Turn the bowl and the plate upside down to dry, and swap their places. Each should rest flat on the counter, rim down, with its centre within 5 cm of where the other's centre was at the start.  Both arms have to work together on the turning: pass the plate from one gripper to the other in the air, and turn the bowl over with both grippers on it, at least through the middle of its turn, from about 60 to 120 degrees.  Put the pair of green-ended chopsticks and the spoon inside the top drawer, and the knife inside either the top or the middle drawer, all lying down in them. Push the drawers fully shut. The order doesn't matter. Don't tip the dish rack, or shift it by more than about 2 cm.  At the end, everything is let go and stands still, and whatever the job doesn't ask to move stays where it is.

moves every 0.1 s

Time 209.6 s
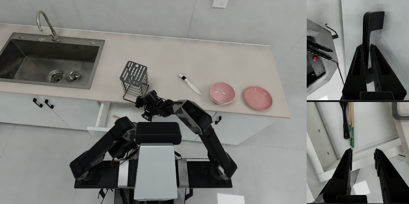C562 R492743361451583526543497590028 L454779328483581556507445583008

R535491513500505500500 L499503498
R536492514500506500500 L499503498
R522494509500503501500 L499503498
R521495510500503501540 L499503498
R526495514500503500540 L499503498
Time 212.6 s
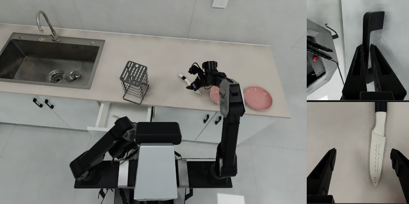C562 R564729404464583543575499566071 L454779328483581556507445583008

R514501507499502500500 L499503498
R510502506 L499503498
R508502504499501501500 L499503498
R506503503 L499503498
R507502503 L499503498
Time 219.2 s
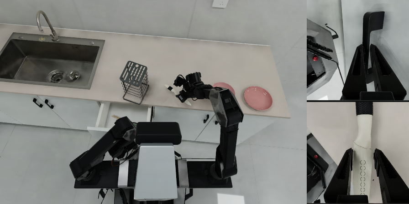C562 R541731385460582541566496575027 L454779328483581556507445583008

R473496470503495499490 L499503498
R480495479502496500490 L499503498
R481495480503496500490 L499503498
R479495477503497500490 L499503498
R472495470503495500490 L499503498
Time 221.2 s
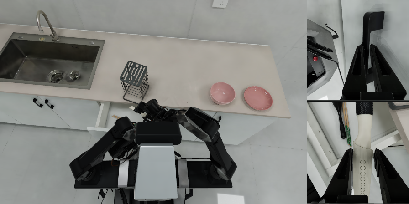C562 R493738354454579541551486585027 L454779328483581556507445583008

R477516505 L499503498
R473517507 L499503498
R466519508500499500490 L499503498
R477517505 L499503498
R478517506 L499503498
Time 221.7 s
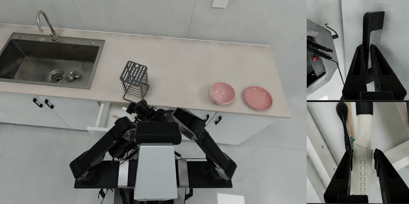C562 R481746357454579540551486585027 L454779328483581556507445583008

R473518507500499500490 L499503498
R467519508 L499503498
R479516504 L499503498
R484521505 L499503498
R482525508 L499503498
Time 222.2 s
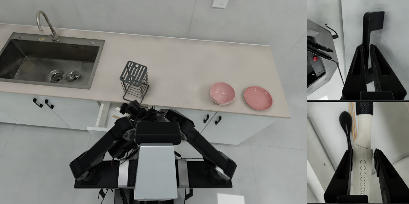C562 R470753361453578540550486586027 L454779328483581556507445583008

R481526509 L499503498
R488533508 L499503498
R493537509 L499503498
R496539509 L499503498
R499539510 L499503498
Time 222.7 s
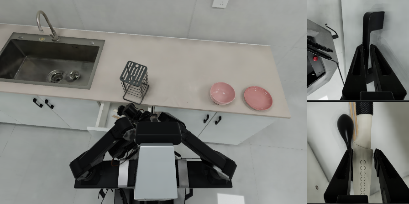C562 R464769364453579540550486585027 L454779328483581556507445583008

R500535510 L499503498
R501530508 L499503498
R500523506 L499503498
R500518504 L499503498
R499513504 L499503498
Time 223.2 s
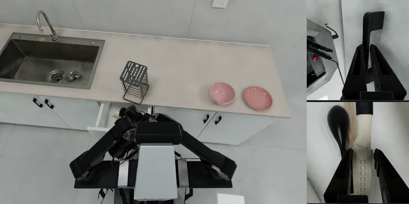C562 R465781367454579540550486585027 L454779328483581556507445583008

R499511503 L499503498
R499509503 L499503498
R499508503 L499503498
R499507502 L499503498
R499506502 L499503498
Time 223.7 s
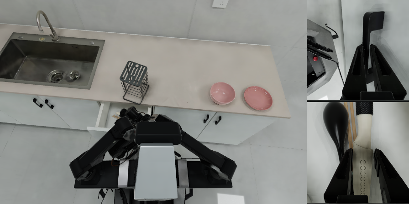C562 R465786368454579540550486585027 L454779328483581556507445583008

R499506502 L499503498
R499504502 L499503498
R499501502501499500515 L499503498
R499499502501499500515 L499503498
R498498502501500500513 L499503498
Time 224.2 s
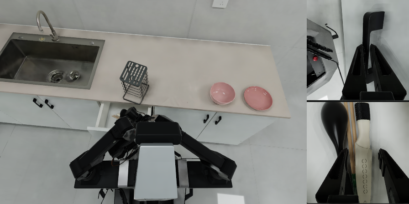C562 R465787368454579540550485586039 L454779328483581556507445583008

L499503498
L499503498
L499503498
L499503498
L499503498
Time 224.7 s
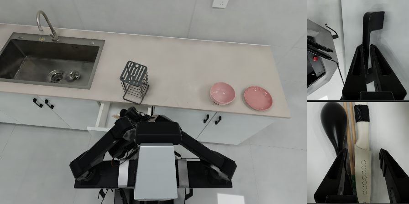C562 R464787369454579541550485585041 L454779328483581556507445583008

L499503498
L499503498
L499503498
L499503498
L499503498
L499503498
L499503498
L499503498
L499503498
L499503498
L499503498
L499503498
R501485497 L499503498
R501470495 L499503498
R498468497 L499503498
R496463497501500503500 L499503498
R499462493 L499503498
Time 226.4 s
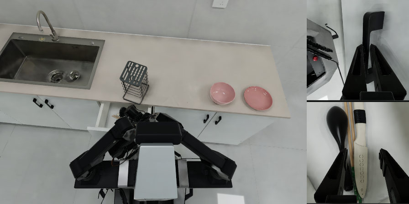C562 R466777367454579540550485586041 L454779328483581556507445583008

R500461491 L499503498
R501457491 L499503498
R505457490 L499503498
R508458490 L499503498
R504471494 L499503498
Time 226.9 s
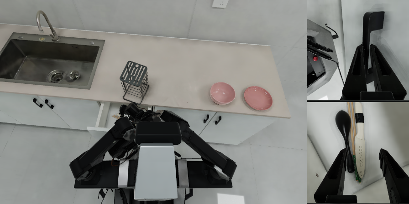C562 R468760363454579541550485586041 L454779328483581556507445583008

R508472495 L499503498
R515470493500502501500 L499503498
R517466492 L499503498
R520464495501505505500 L499503498
R526467496500508506500 L499503498
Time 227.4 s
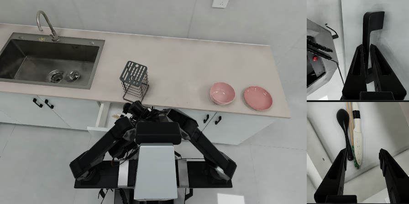C562 R476749359454578542553486583041 L454779328483581556507445583008

R524476498500507505500 L499503498
R526479501500510507500 L499503498
R531482501499513508500 L499503498
R526487501500510506500 L499503498
R526486502500511507500 L499503498
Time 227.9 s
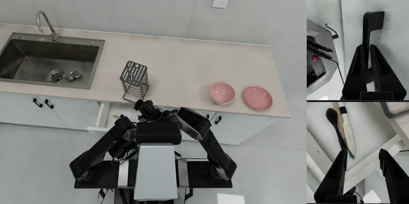C562 R489742359454574549568493573041 L454779328483581556507445583008

R532486501499514509500 L499503498
R527489501500511506500 L499503498
R524488501501510506500 L501503513501500500492
R525488501500511508500 L502503528503500500492
R527489500499511507500 L503503535504499500492
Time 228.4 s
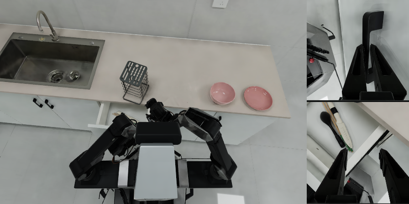C562 R502738360457570557581503558041 L454779334483580558509443582009

R528489502500512507500 L503503537505498500492
R528488501500513508500 L503503538506498500492
R527489501500512507500 L503502536506498500492
R527489501500511507500 L503502537505499499492
R529489501500512508500 L503502538505499500492
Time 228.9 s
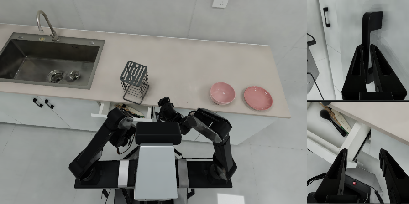C562 R515735360462566565591513540041 L456779351482574565508436576009

R528490501500512507500 L503502537506499499491
R529490501500512507500 L503502537506499499491
R530490501500513508500 L503502538506499500491
R528491501500512507500 L503502534505499500491
R530491501500512508500 L502502532504499500491
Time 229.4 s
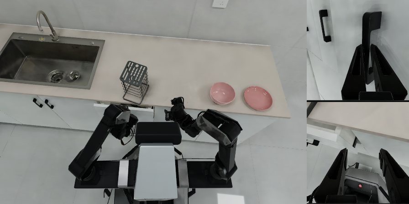C562 R529732361469563571595524520041 L457779368481568571507429570010

R534490501500515509500 L503501532504499500491
R526492501500511506500 L502502524
R526492501500511507500 L501502518
R532491501500514509500 L501501517
R526493500500511506500 L501501514
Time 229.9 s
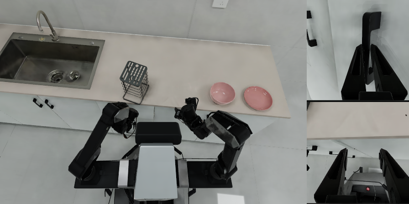C562 R543729362478562576594535499041 L458779378480565573506426567010

R527492501501511507500 L501501513
R532492501500514509500 L501501513
R527494500500511507500 L500501511
R526493500501511507500 L500502507501500499517
R532494500500514509500 L500502507501500499517
